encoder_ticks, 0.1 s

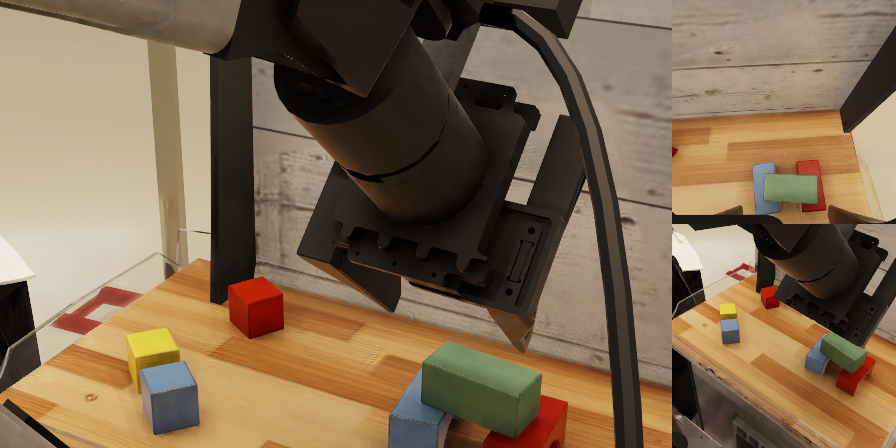R joints -16 57 36 -24 -9 -9, 263 -57 104, 72 -5 -69, -7 -100 0, 74. Camera -205 -241 390, 80 43 -42, 48 -88 0
1860,2691,2457,1777,1947,1950,74

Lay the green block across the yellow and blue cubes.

1866,2714,2465,1793,1975,1972,74
